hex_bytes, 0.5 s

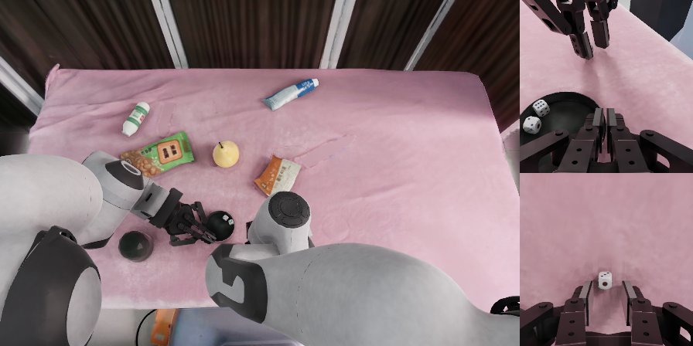R -22 826 119, -19 98 -8, 38 0 -92, 25. L -145 825 163, 73 56 -39, -47 0 -89, 4. Camera 851, -1 93 38, 100 1 0

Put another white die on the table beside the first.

7727976A2800800800B34800800800800800800FF9
